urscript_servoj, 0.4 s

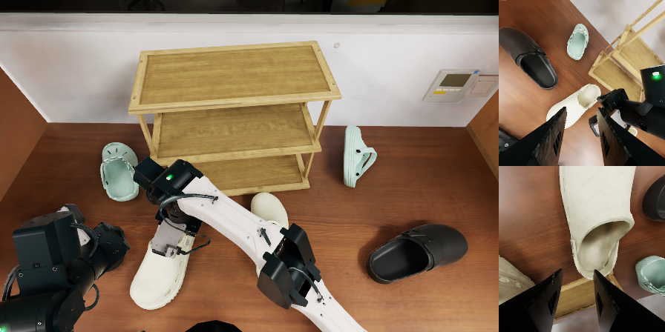R joints 56 144 147 -83 0 -109, 291 183 116, 9 14 -99, 26 95 16, 43. L joints 12 40 57 -63 0 -33, 197 288 256, 68 14 -71, 55 -74 38, 41. Camera -11 9 786, 59 1 -80, 2 -100 0
servoj([0.9697, 2.5150, 2.5653, -1.4511, -0.0045, -1.9016]) # right
rq_move(136) # right
servoj([0.2050, 0.6979, 1.0032, -1.1058, -0.0060, -0.5825]) # left
rq_move(141) # left

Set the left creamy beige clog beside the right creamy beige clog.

servoj([0.9721, 2.4795, 2.4756, -1.4122, 0.0007, -1.9012]) # right
rq_move(139) # right
rq_move(140) # left
